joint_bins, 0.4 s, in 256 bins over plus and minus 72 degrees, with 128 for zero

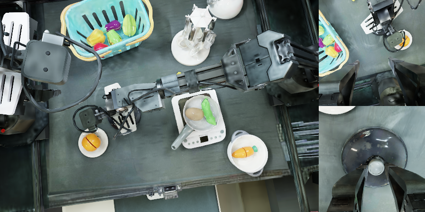R joints 4 49 -37 0 67 -9, -44 120 29, -2 16 -99, 97 23 2, 26. L joints -1 -23 7 0 90 14, 7 194 322, 0 -25 -97, -97 25 -6, 48. Camera -132 11 712, 14 -2 -99, -14 -99 0

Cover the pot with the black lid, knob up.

129 122 119 128 144 129 0 128 128 128 128 128 128 193
